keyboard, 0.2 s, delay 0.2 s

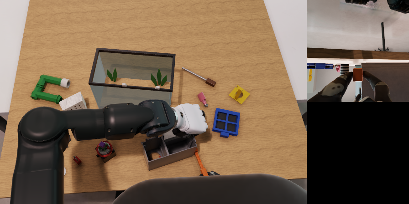R 152 850 193, -26 49 83, -95 0 -30, 13, tips 11 99 172, 12 134 181, -3 97 122, -22 100 124, -41 101 123. L 111 783 289, 0 100 1, 95 0 32, 2, tips -10 104 172, -10 130 183, 4 98 123, 23 100 124, 41 103 123. Camera 886, 0 89 45, 100 0 0

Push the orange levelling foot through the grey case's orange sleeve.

R> a2 w6 x13 L> x2
